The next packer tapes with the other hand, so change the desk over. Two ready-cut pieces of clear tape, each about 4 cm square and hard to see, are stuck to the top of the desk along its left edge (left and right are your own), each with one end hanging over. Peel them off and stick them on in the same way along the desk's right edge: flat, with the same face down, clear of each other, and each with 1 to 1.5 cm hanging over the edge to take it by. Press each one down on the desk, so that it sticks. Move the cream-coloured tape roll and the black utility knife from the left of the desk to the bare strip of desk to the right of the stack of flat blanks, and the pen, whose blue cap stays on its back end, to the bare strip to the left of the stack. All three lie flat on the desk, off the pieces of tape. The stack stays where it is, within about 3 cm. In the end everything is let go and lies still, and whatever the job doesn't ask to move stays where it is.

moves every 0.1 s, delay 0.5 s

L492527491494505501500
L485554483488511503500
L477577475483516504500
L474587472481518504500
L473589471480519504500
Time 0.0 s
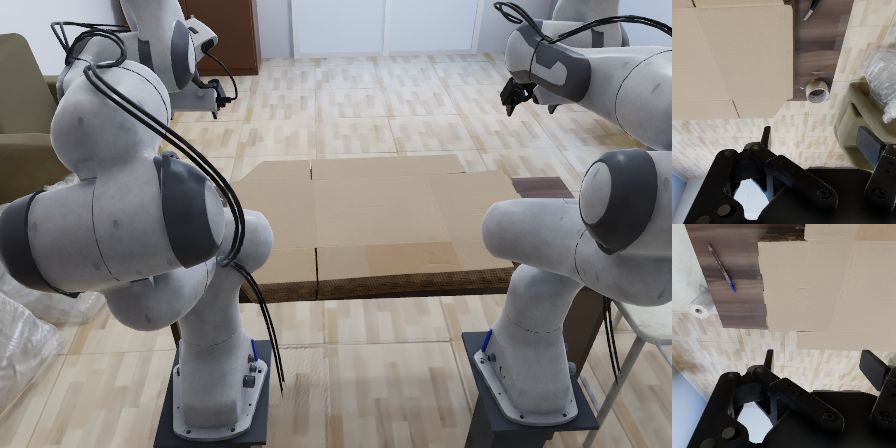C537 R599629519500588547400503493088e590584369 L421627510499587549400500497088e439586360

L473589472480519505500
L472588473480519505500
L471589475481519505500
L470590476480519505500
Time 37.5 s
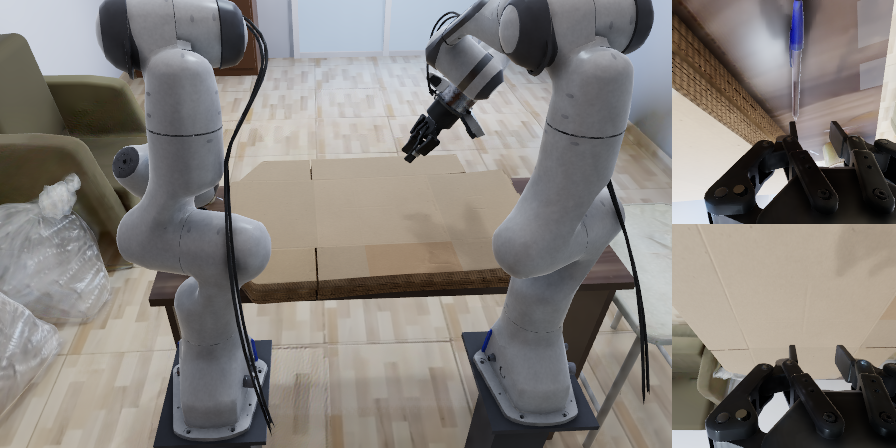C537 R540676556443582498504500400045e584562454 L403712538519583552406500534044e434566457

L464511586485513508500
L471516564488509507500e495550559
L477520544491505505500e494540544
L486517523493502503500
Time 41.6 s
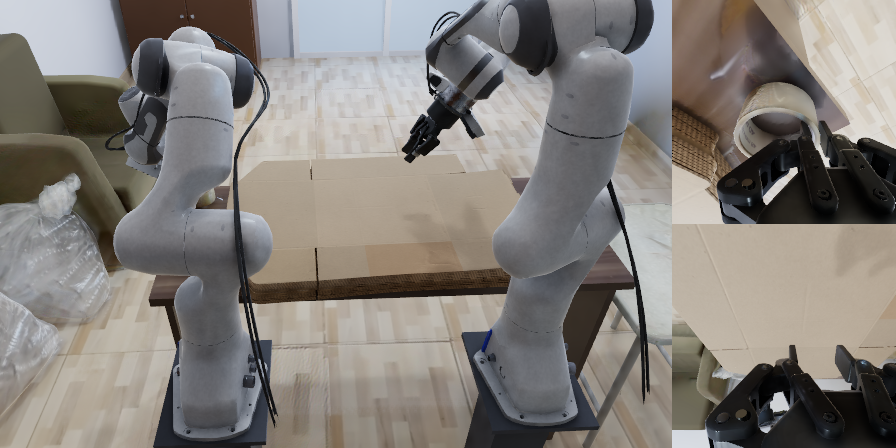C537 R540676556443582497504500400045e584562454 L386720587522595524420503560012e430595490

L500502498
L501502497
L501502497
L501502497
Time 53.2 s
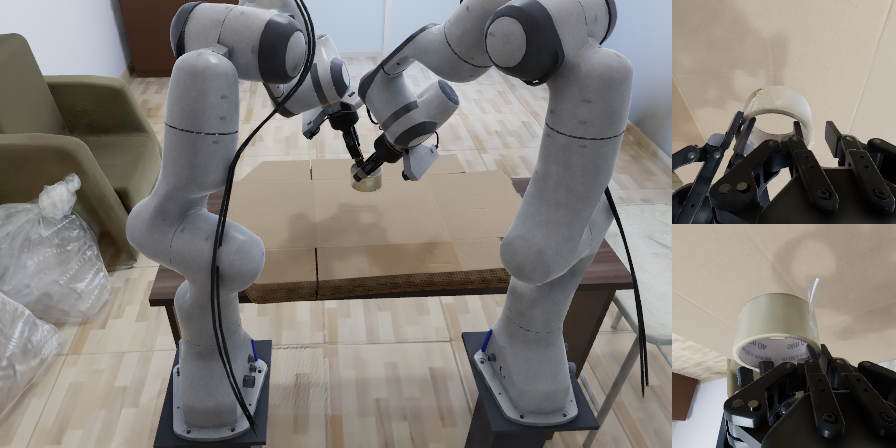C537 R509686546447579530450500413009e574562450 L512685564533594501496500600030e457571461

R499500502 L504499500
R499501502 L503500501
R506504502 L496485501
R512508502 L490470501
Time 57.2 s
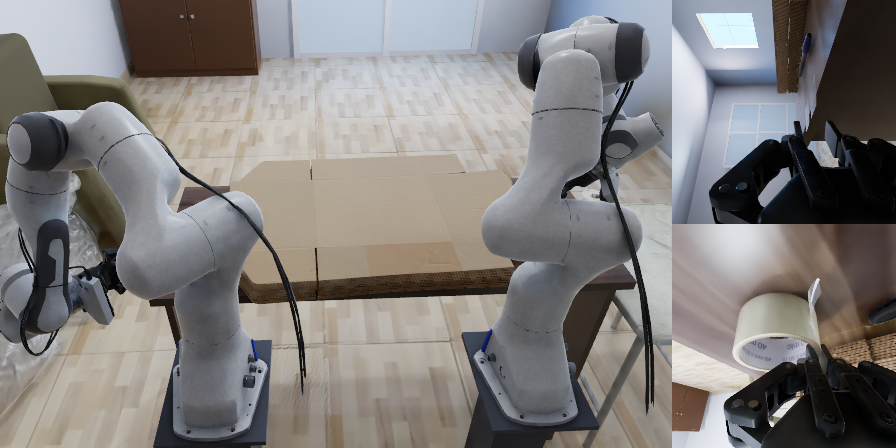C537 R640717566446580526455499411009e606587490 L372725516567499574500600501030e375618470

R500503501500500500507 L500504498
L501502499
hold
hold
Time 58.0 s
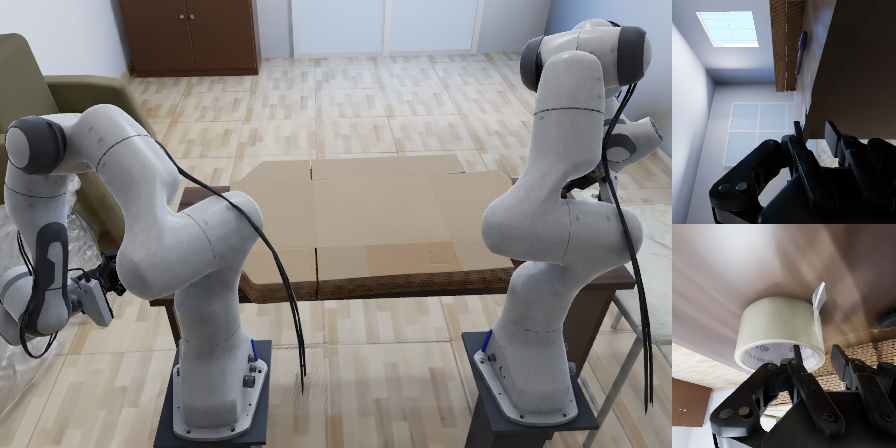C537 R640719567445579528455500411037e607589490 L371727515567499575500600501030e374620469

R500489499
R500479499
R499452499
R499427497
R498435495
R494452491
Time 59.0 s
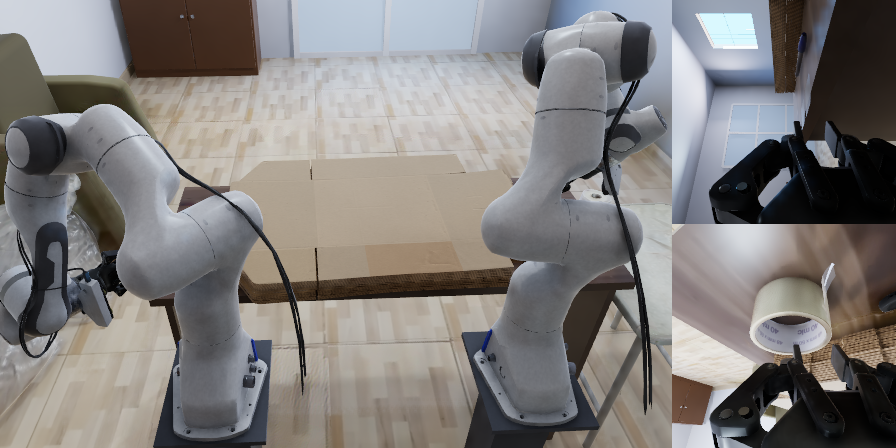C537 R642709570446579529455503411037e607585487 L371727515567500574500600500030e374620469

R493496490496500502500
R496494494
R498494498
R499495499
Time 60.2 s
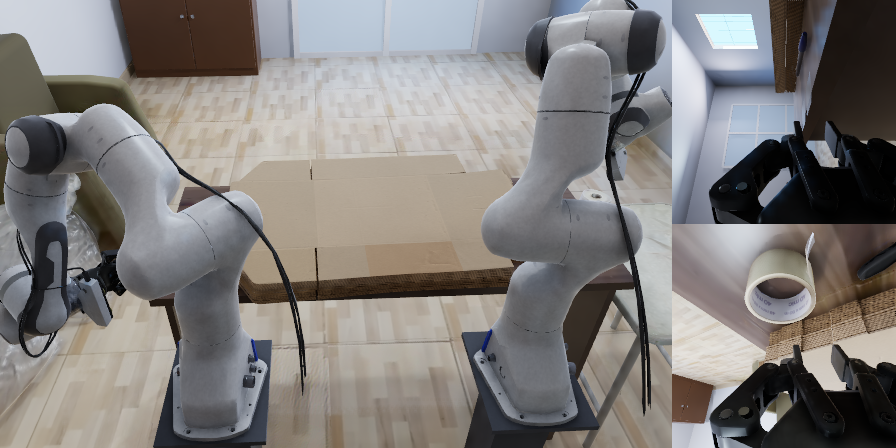C537 R639700567445579528454500411037e605579481 L371727515567500574500600500030e374619469

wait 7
L507500501500500499494
L514500502499501498494
L520500503499501497500
L522500504499502496500
L519500504500501497500
L514499504
L508499503
L503499502
L501499502
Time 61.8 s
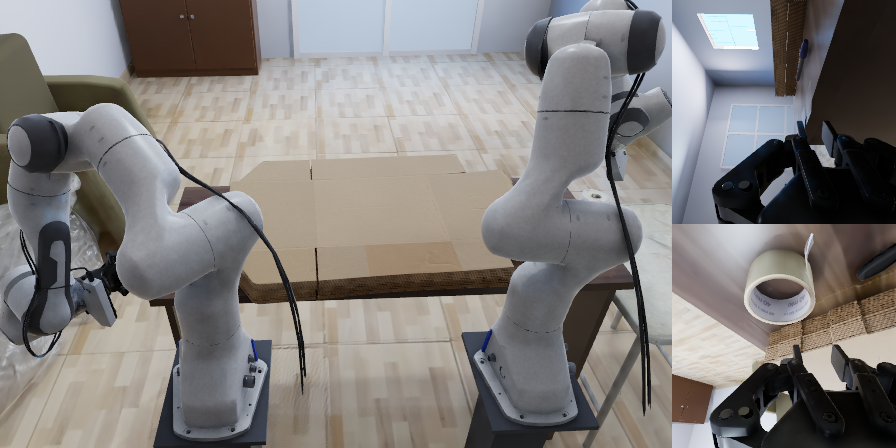C537 R639700567445579528454499411037e605579481 L374727515568499573502600499024e375619470

L500499502
L500499503
L500500503
L500500502501500500476
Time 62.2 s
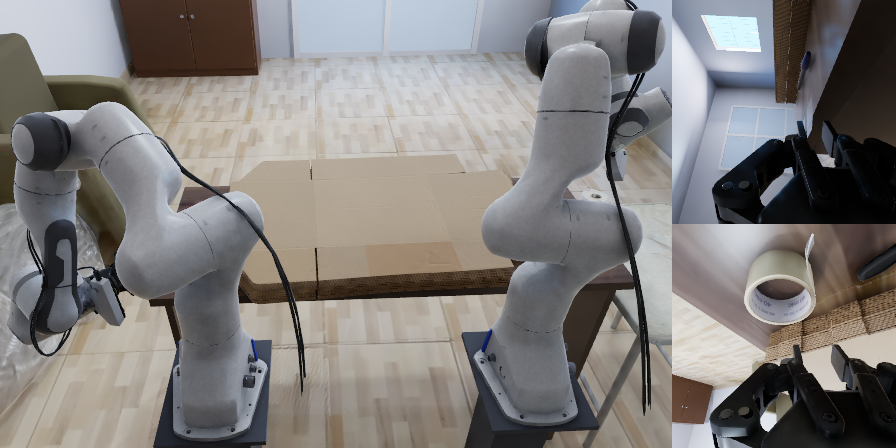C537 R639700567445579528454499411037e605579481 L379727516569498573505600499024e376619471

L500500502501500499476
L499500501501500500480
L499500500501499500490
L498500500
L498500500
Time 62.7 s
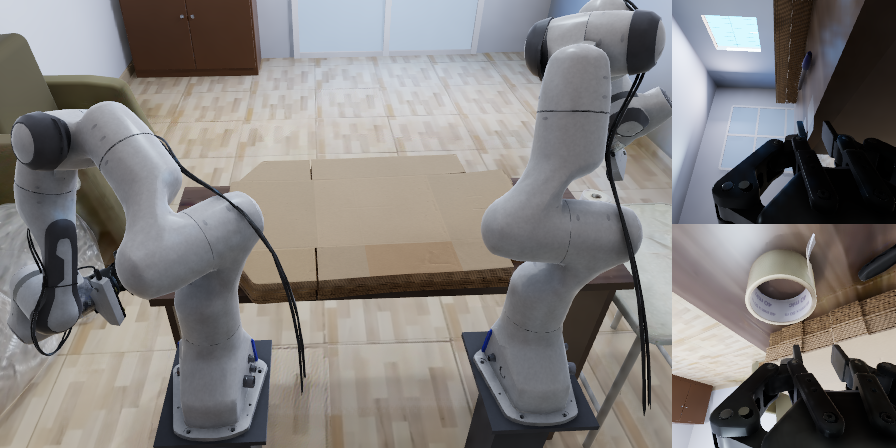C537 R639700567445579528454499411037e605579481 L379727516569498573505600499022e376619471

hold
hold
hold
hold
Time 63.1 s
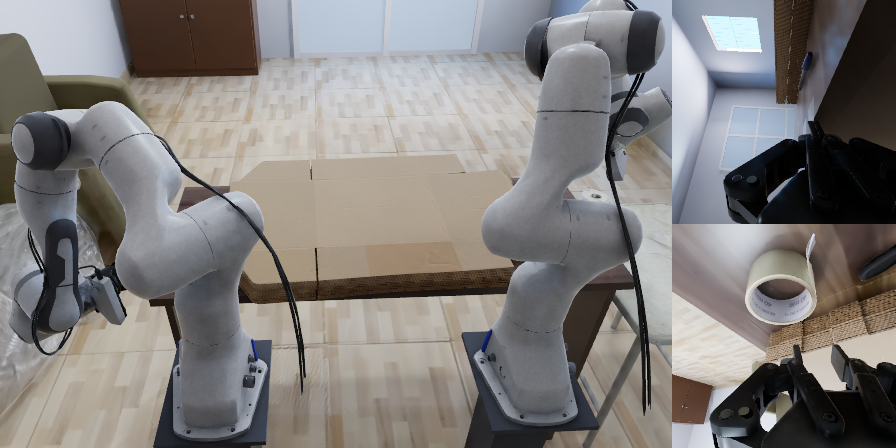C537 R639700567445579528454499411037e605579481 L379727516569497573505600499002e376619472

hold
L500499500
L500497501
R490493500496510497500 L501494501
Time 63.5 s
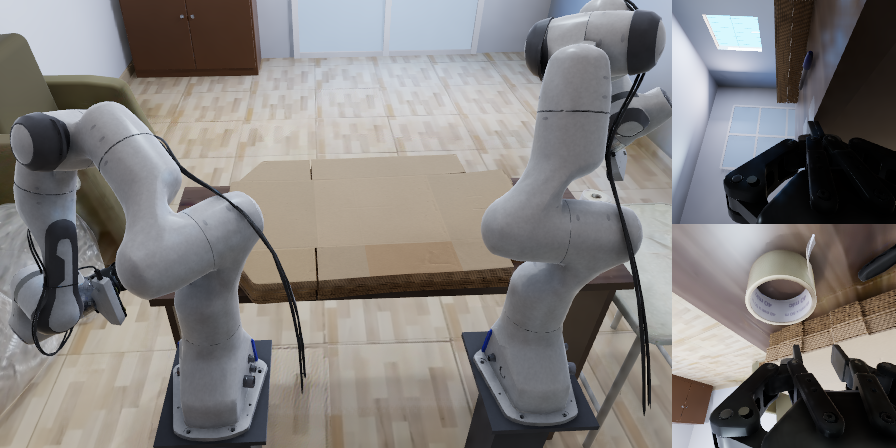C537 R640700567445579528454499411037e605579481 L379726516568497573505600499002e376619471

R479486500490519495500 L502491501
R467479499486528493500 L503486501
R457472494483531492500 L505482501500499499499
R455469489483533491500 L507477500
R457468485483534491500 L510473500499498499499
R459470483483535492500 L511459500499499511499
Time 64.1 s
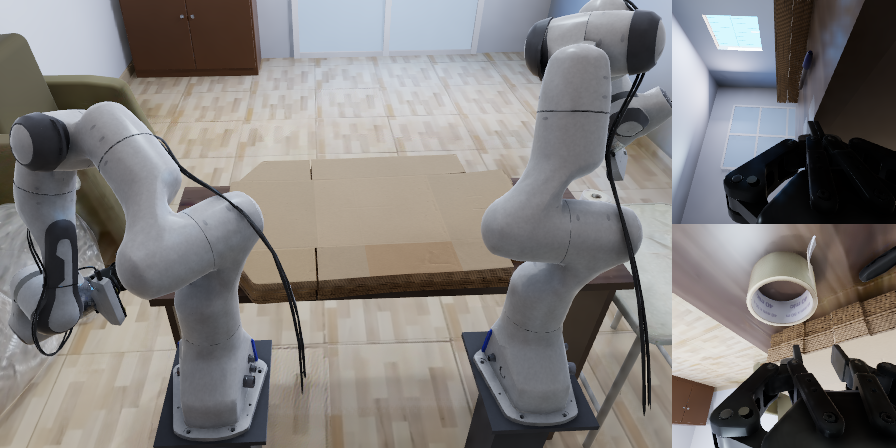C537 R640701568447580528451499413037e604578481 L379726516568497573505600500001e376618471

R461472482484535492500 L511446500498500523499
R462474483484535493500 L512435500497500533499
R462476484484535493500 L514425499496501538499e580380458
R461478485484536495500 L522423499498502539499e586384439
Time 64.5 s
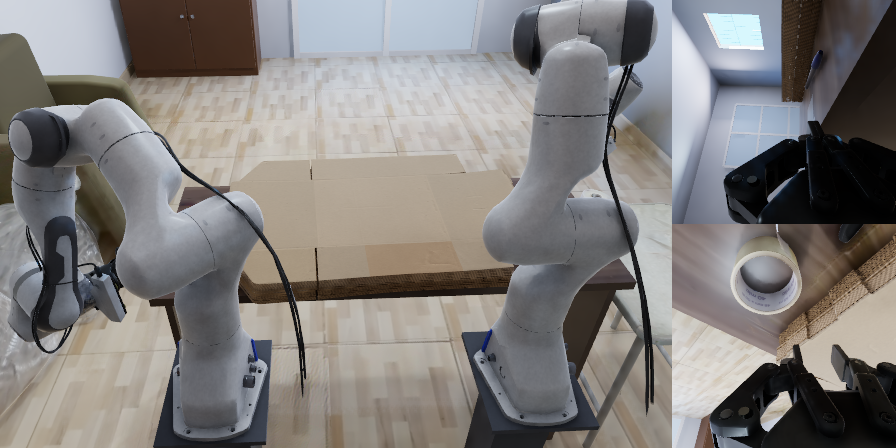C537 R630695571464589528428492431037e596571473 L379723517567496574505600500001e377614470

R461480486484536496500 L528425498500503538499
R459484484483535499500 L543437501505508533499
R459485483482534500500 L557450505508513529499
R459486485481534502509 L574468511512520524499
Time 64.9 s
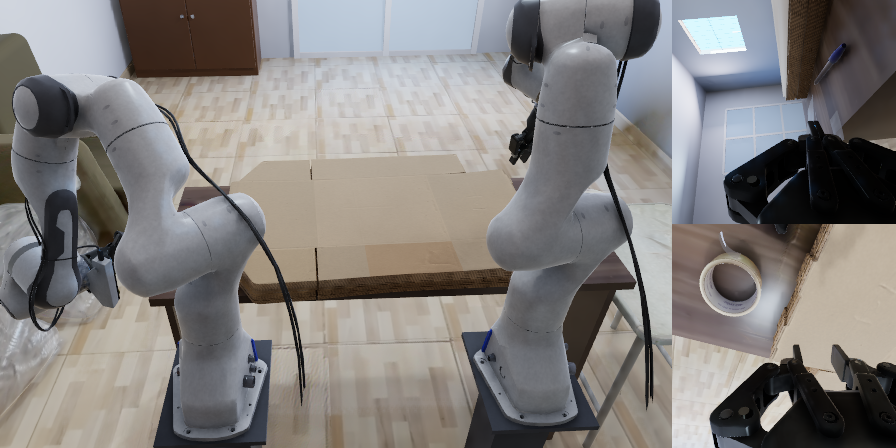C537 R618687570481596520409490459037e590565463 L379712517566511574484599500001e386598468

R458487486481534503509 L584482516514526521499
R456490487481534504506 L589491520514530519499
R455494488480533505500 L590496522514532519499
R450498489481534508500 L588498523515532519499
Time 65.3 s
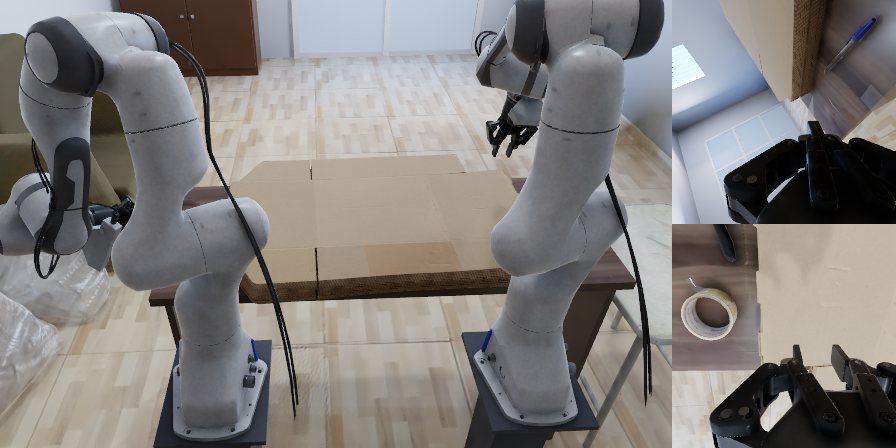C537 R605682568490599510401490493037e588563458 L384693520560535571448585502001e407571453

R447501490481534510500 L587497523515532519499
R445503490482534512500 L586496524516532518499
R444504489482533513500 L585496525516532518499
R444503488482533514500 L583495528516532517499
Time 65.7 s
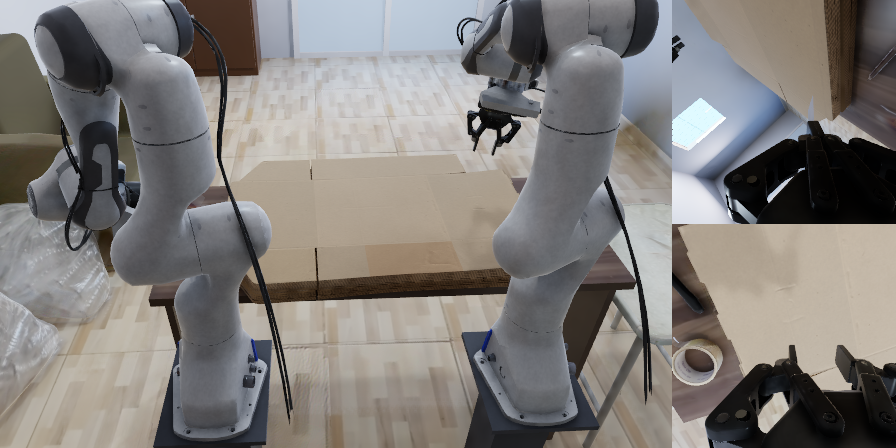C537 R592678564486599497404487527046e586564458 L408686526569539561434570529001e419563442

R443503487482533514500 L583495530516531517499
R443502487482534514500 L583496531516531518499
R443502485482534515500 L583498531516532518499
R442503483481533515500 L583499531515533518499
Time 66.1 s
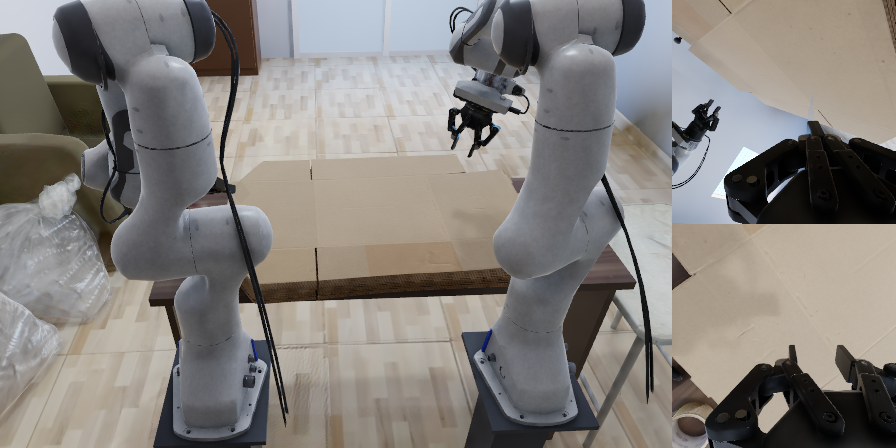C537 R576678562472595488420484558046e583565461 L435686533578545542438550560002e426562443

R443503482481533515500 L582501532515533518499
R443503482482533514500 L582505532513531517499
R443504484484532513500 L584508532512528515499
R442508484488525509500 L587511526508520510499
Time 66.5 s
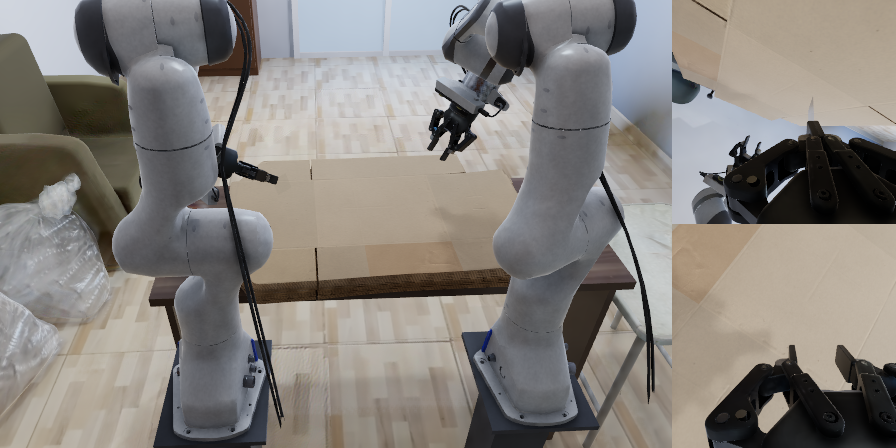C537 R559678561453587487446483582046e581566463 L461684540580554525454528585002e433562445

R441511484491518506500 L590512521504512506499
R453509486494511503500 L571513515500506504499
R467506488495507501500 L552512512498502502499
R482504492496505500500 L528510510497500501499
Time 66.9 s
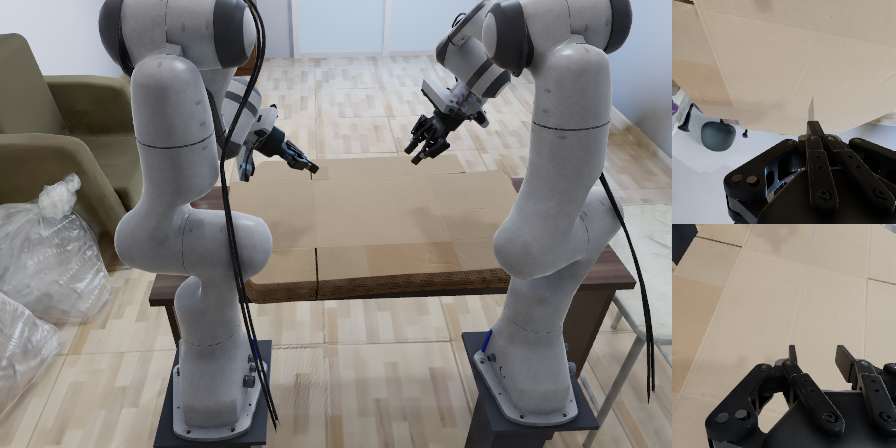C537 R541679558436576490476492597046e580566463 L486680548575566510481506598002e439563448

R491503495497505500500 L513508509497499500499
R496503496497504499500 L506507508497499500499
R498504496497504499500 L505506507497498500499
R498504495497504499500 L505506506497498500499
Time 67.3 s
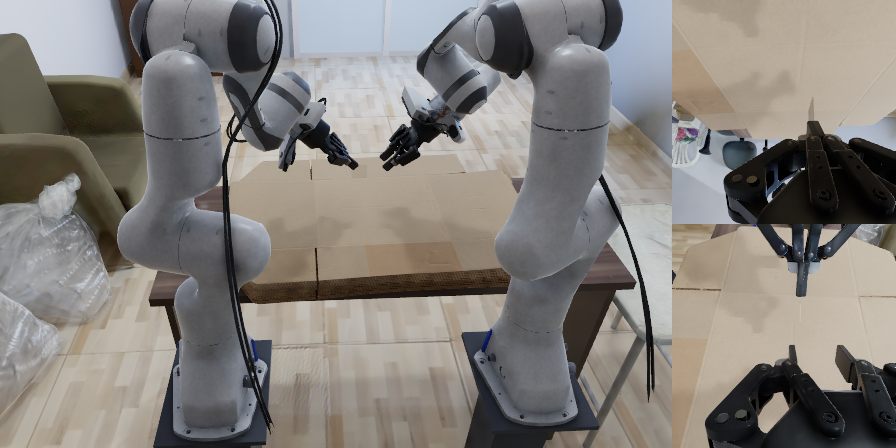C537 R524682556430571495490497600046e577566462 L510681551571570505496498600002e446565454

R498504495497504499500 L505507505497499500499
R498504495497504499500 L505506505497499500499
R498504495497504499500 L504505503
R499503495497503499500 L503503501
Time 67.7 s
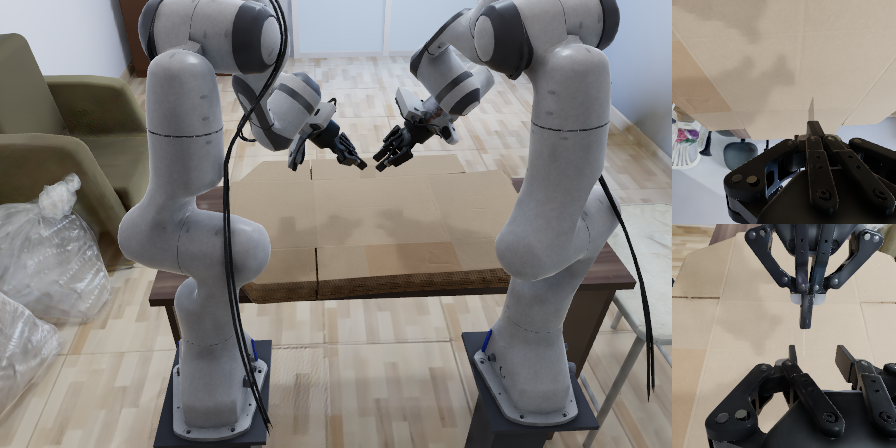C537 R521682555429570496492497600046e576566461 L514682553571571504497497600002e447566456

R499501496
R501499498
R502498499 L499498498
R502498500 L499498498
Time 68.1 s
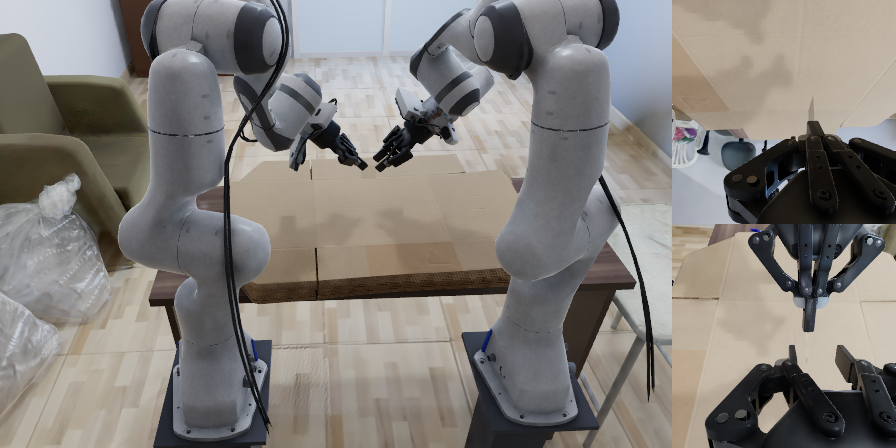C537 R521682555429571496493498600046e576566461 L515683554570571504495499600002e448567457

R502497500 L499498498
R501497499 L499498497
R500498499 L500498497
R499498498 L500498497
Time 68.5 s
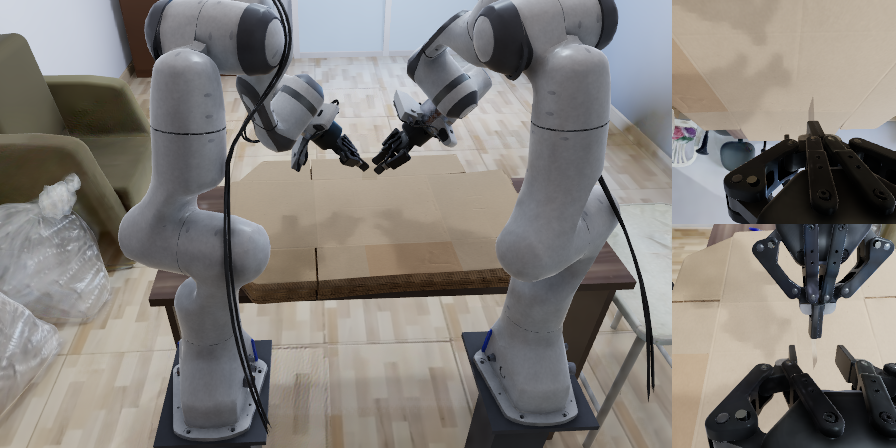C537 R520684554430571496495501600046e576566461 L516684555570571504495500600002e449568459

R500499498 L500498497
L499498498
L499498498
L499498499
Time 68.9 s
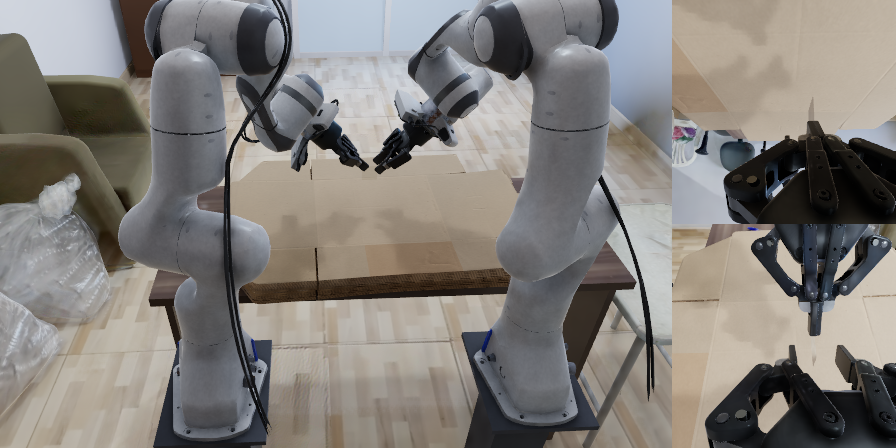C537 R521683554430571496495501600046e576566461 L516684555570571504495500600002e449568459

L499498499
L499498499
hold
hold
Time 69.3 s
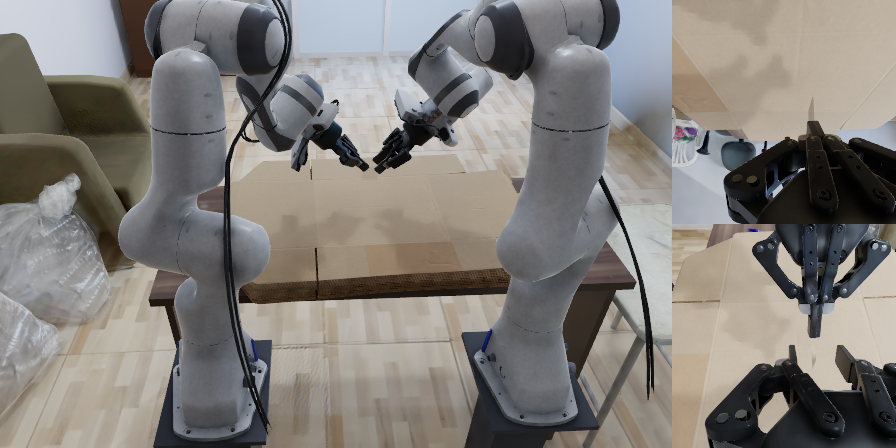C537 R521683554430571496495501600046e576566461 L516684554570571503495500600002e449568459

hold
L499501498
L499501498
R498499501501499500488 L499501498
R496497501501499501488
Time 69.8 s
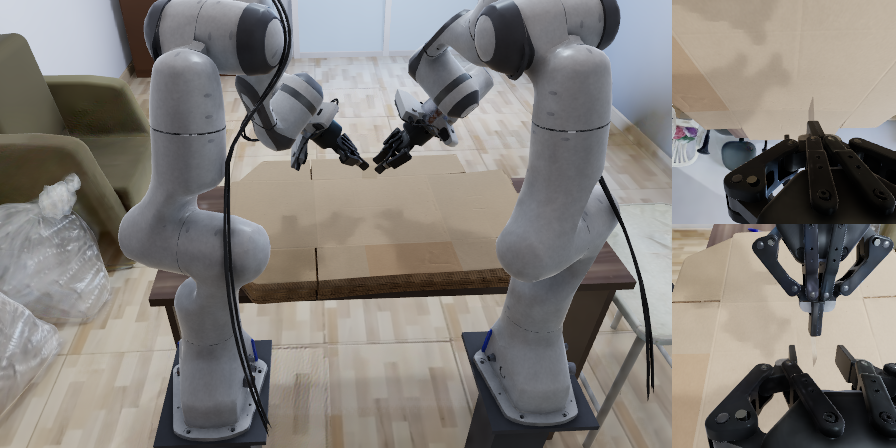C537 R521683554430571496495501600046e576566461 L516683554571571503495500600002e448568458

R495497501501499501492
R495496502
R496497502
R497498502
R497498502
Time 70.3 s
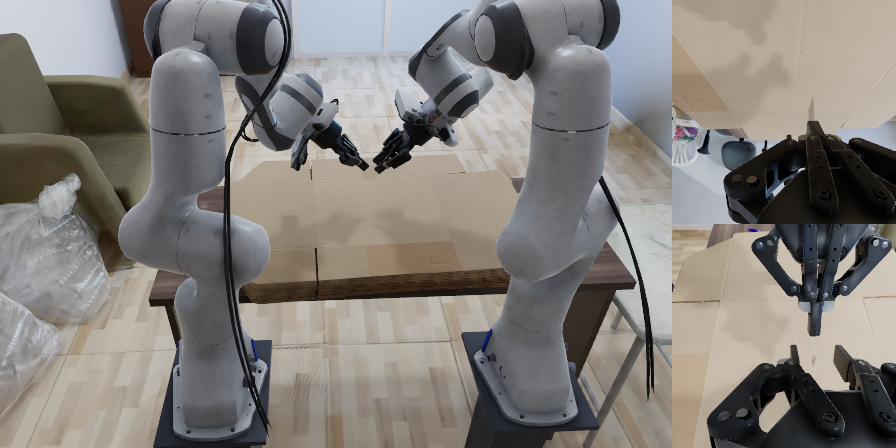C537 R521683554430571496495501600038e576566461 L515683554570571503495500600002e448568458

R497499502
R497499502
R497499502
R498499502
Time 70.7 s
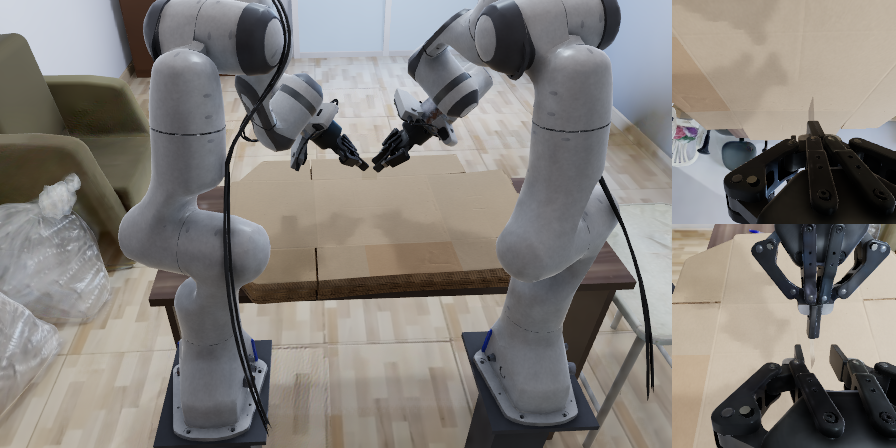C537 R520682554430571496495500600034e576565460 L515683554570571503495500600002e448567458

R498500501
hold
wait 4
R501502500
R500503500
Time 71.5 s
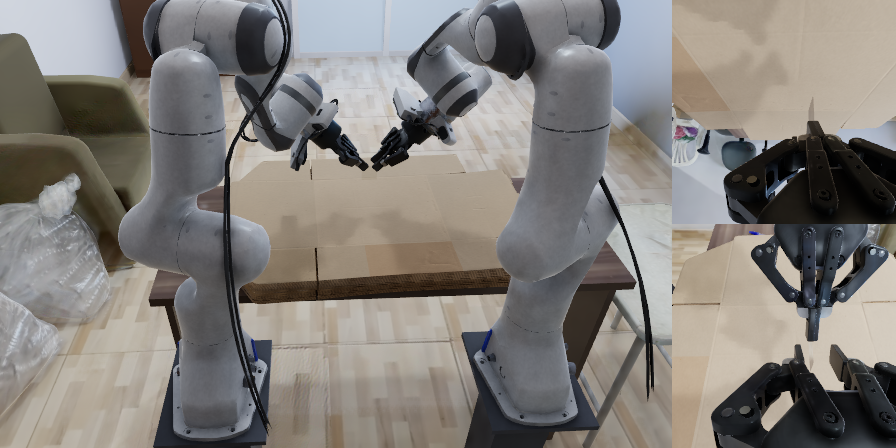C537 R519682554429571496495500600034e576565460 L515683554570571503495500600002e448567458

R500503499
R500503499500499499500
R501503499
R501503499
R502503500
R502503500
R502503500
R502502500
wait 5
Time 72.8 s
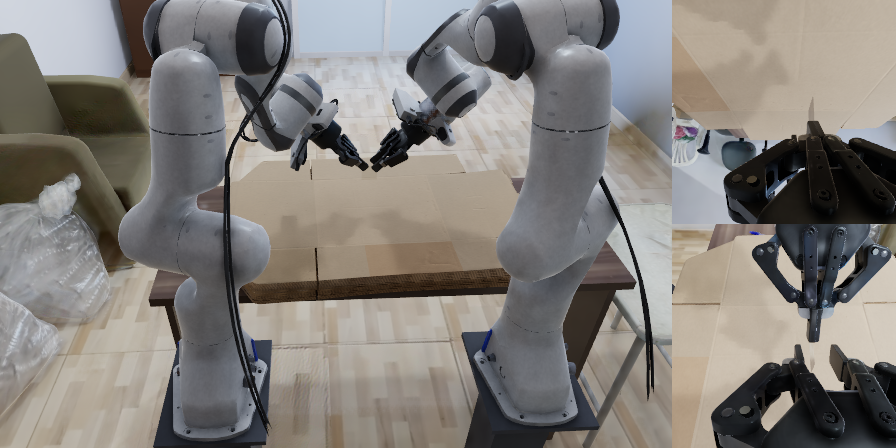C537 R519682554429571496494499600034e576566461 L515683554570571503495500600001e448567458

hold
R499500500500500500466
R499500500499500500466
R500500500499500500470
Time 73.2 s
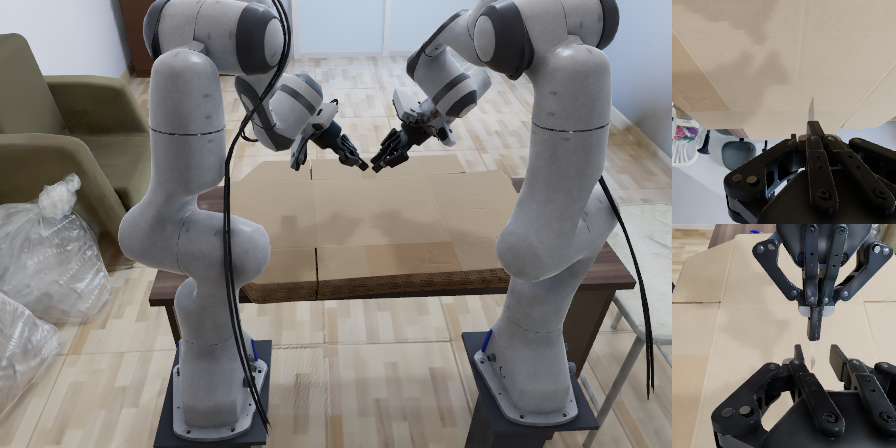C537 R519683554430571496494500600034e576566461 L515683554570571503495500600001e448567458

R500500500499501500480
R500500500499501500490
hold
hold
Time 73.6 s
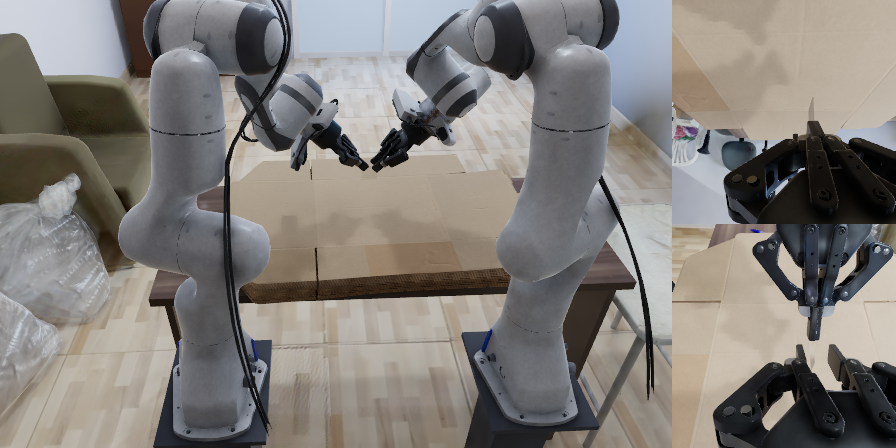C537 R519683554430571496493499600025e576566461 L515683554570571503495500600001e448567458

hold
hold
hold
hold
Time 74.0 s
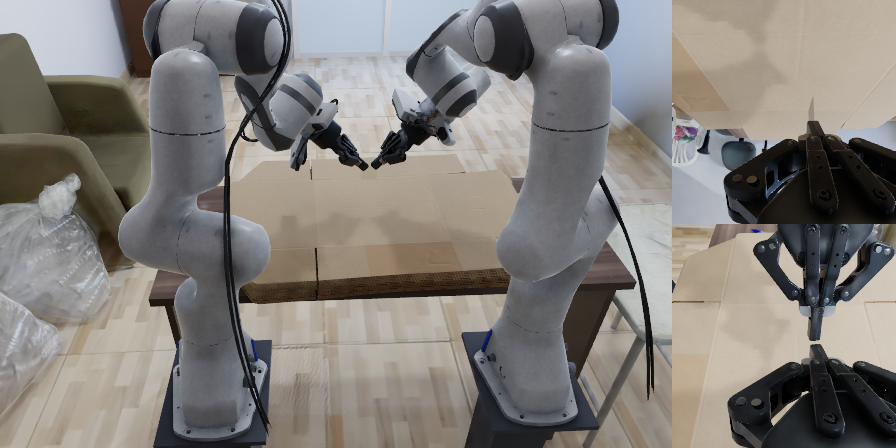C537 R519683554430571496493499600001e576566461 L515683554570571503495500600001e448567458

hold
L501501501500500500529
L501500501500500500529
L501500501500500500526
L500501501500500500517
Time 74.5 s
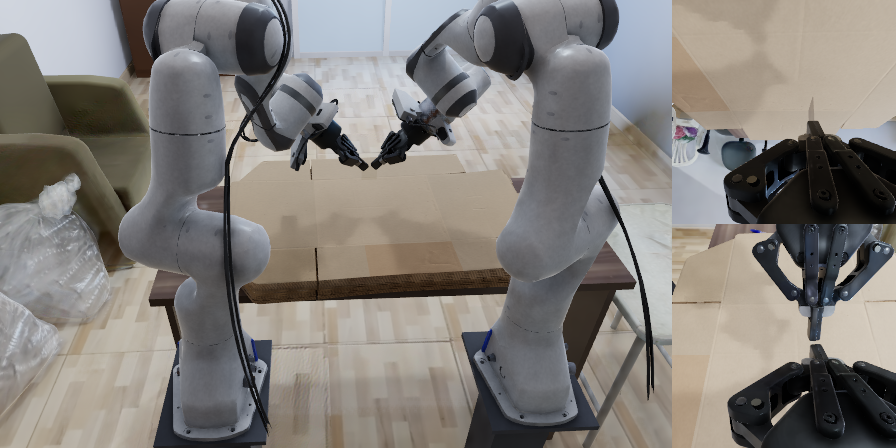C537 R519683554430571496494500600001e576566461 L515683554570571503495500600001e448567458

L500501501500500500508
hold
hold
hold
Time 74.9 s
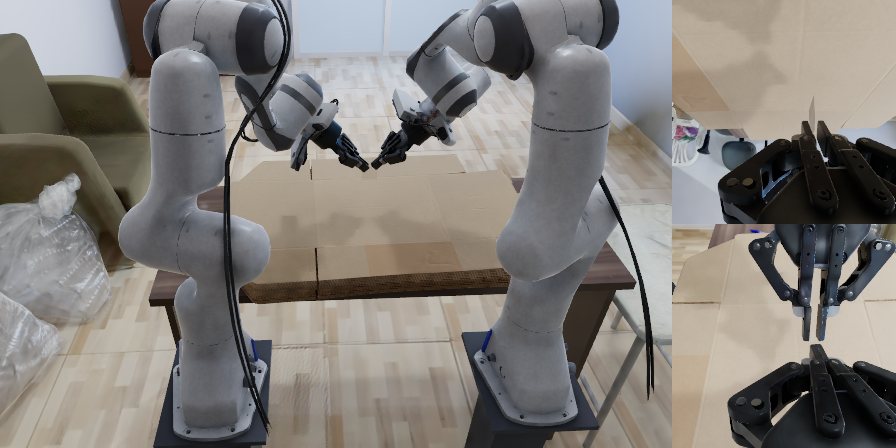C537 R519683554430571496494500600001e576566461 L515683554570571503495500600017e448567458

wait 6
R506500500 L491491501
R512500500 L482482501
R541502497494506506499 L453485495494493493500
R569504494488512512500 L429489487487487485500
R591505490482517517499 L409495479481482479500
R600505489480521521499 L403499475479479476500
R598504488480522522499 L406499473479478475500
